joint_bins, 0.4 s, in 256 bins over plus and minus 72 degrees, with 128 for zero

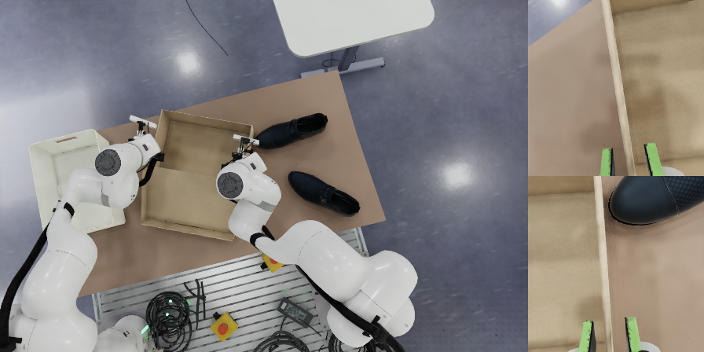R joints -13 -11 47 -138 -13 141 71, 449 -154 120, 28 -13 -95, -42 -91 0, 28. L joints -19 7 -6 -120 3 147 2, 585 139 119, 27 -13 -95, -42 -91 0, 30. Camera 199 -155 1445, 15 -4 -99, -25 -97 0

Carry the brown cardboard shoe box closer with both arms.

125 134 131 127 118 133 136 81 128 132 128 126 129 134 127 82
